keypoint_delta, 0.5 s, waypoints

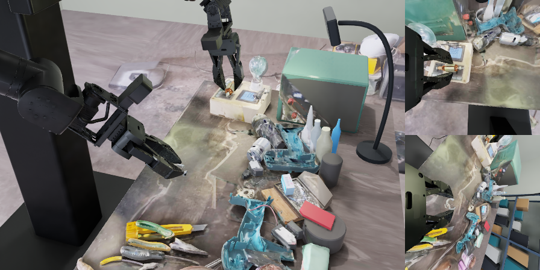R -56 595 720, 73 68 8, 17 -7 -98, 40. L 82 600 1106, 16 99 -5, -94 17 29, 27. Camera 673, 0 57 82, 100 0 0

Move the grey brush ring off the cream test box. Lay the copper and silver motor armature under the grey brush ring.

R500500500502500489498501511 L499455498509498497489502503
